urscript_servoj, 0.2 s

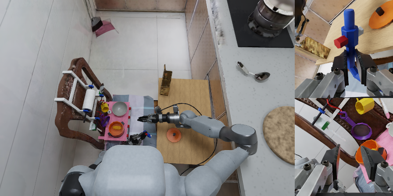R joints 5 41 -84 87 101 -2 -49, 381 27 298, -4 98 -19, 65 -12 -75, 34. L joints 93 -66 -10 -109 43 -20 12, 314 -18 209, 63 -72 -29, -65 -29 -71, 12. Camera 28 -34 1420, 41 2 -91, 5 -100 1
servoj([0.0793, 0.7151, -1.4588, 1.5109, 1.7671, -0.0279, -0.8629]) # right
rq_move(170) # right
servoj([1.6252, -1.1441, -0.1693, -1.9017, 0.7566, -0.3480, 0.2098]) # left
rq_move(226) # left

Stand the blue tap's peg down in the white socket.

servoj([0.0216, 0.6851, -1.4401, 1.4674, 1.8769, -0.0358, -0.9693]) # right
rq_move(168) # right
servoj([1.6013, -1.1550, -0.1967, -1.8988, 0.5906, -0.3879, 0.2235]) # left
rq_move(255) # left
